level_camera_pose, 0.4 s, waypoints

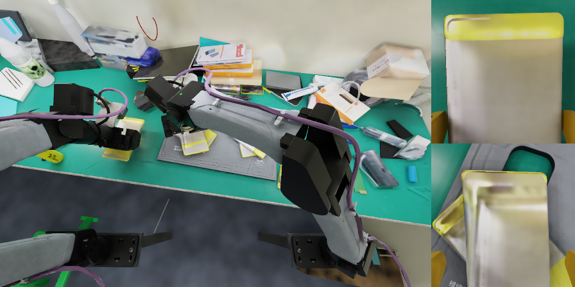R -90 490 305, -10 90 42, 97 -1 26, 93. L -299 492 260, 8 91 40, 98 0 -19, 84. Camera 552, 0 90 43, 100 0 0
R478622326490590542597499526093 L425623315508591540598500481084

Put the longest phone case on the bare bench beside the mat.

R478630326490592538596498529093 L425623315508591540598500481072
